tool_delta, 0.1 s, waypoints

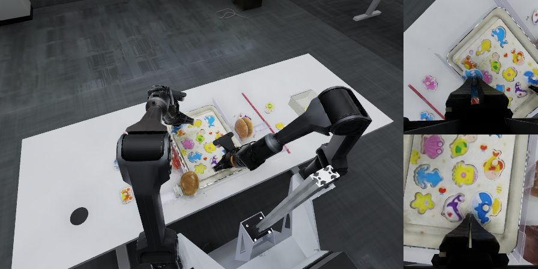R 97 724 374, -18 93 31, 84 -1 54, 0. L -100 641 499, 9 96 28, 95 -1 -30, 10. Camera 748, 0 82 57, 100 0 0

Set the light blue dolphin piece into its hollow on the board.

R499500502500498501500 L613594588523503459490
